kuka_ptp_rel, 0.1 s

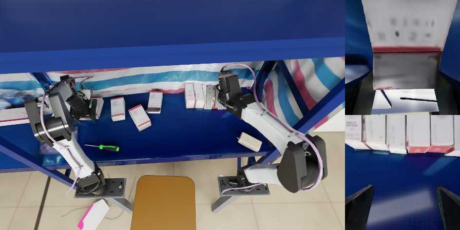R joints 21 72 54 -24 15 13, 336 -222 166, 76 1 -65, 1 -100 1, 87. L joints 20 108 76 -49 5 21, 324 428 46, 18 -3 -98, -1 -100 3, 73. Camera -194 -6 848, 56 0 -83, -1 -100 -1

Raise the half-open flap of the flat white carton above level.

R: GRIP(87.0)
L: PTP_REL {A1 0.19, A2 0.06, A3 1.38, A4 0.71, A5 0.40, A6 0.62}
L: GRIP(66.0)
